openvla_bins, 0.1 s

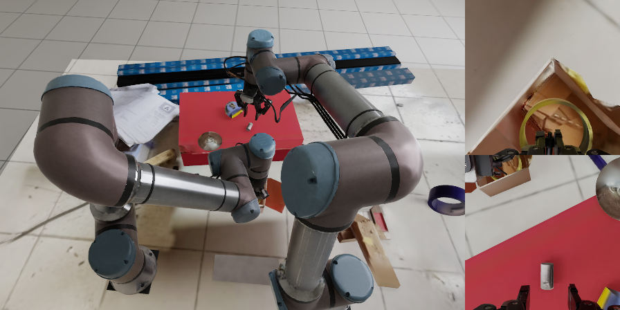R 72 -154 985, -3 57 82, -92 -33 20, 41. L 78 147 982, -2 58 82, -59 -67 45, 11. Camera 939, 2 -57 -82

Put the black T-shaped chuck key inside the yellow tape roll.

128 131 133 128 128 128 117 128 128 128 128 128 128 77
